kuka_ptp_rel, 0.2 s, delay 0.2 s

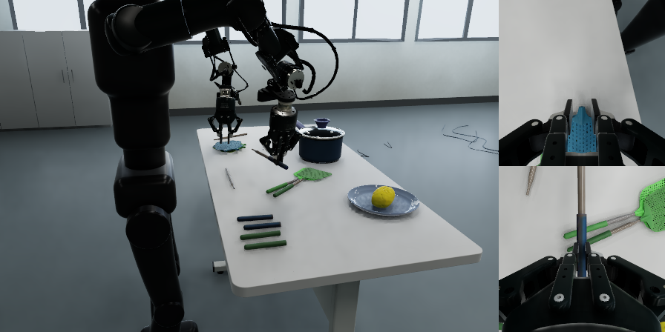R joints 101 -13 -46 71 -115 -1 38, 374 -119 109, -2 25 -97, 95 30 6, 12. L joints -94 32 64 -88 -52 -11 20, 272 282 57, -8 -26 -96, -96 26 1, 25. Camera 69 -1220 509, 18 92 -35, 98 -19 0

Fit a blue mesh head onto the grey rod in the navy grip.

R: PTP_REL {A1 0.16, A2 -0.20, A3 -0.13, A4 -0.11, A5 0.02, A6 -0.27, A7 0.29}
R: GRIP(0.0)
L: PTP_REL {A1 1.20, A2 -0.48, A3 -0.17, A4 1.01, A5 0.08, A6 -0.27, A7 -0.41}
L: GRIP(25.9)
